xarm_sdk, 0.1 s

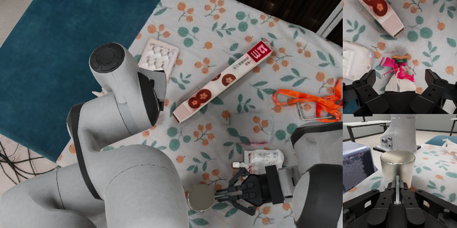R 183 -32 49, -58 74 -34, 79 61 -3, 5. L 275 262 105, 6 -13 -99, -89 -45 0, 85. Camera 55 52 1091, 24 13 -96, 49 -87 0
right.set_servo_cartesian([182.7, -31.6, 49.3, -175.1, -70.3, 122.8])
right.set_gripper_position(55)
left.set_servo_cartesian([274.7, 261.8, 105.4, 179.9, -8.2, -63.3])
left.set_gripper_position(849)

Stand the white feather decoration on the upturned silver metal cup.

right.set_servo_cartesian([182.7, -29.3, 42.3, -179.8, -69.9, 128.2])
right.set_gripper_position(0)
left.set_servo_cartesian([275.1, 261.7, 105.6, 179.9, -8.2, -63.3])
left.set_gripper_position(850)
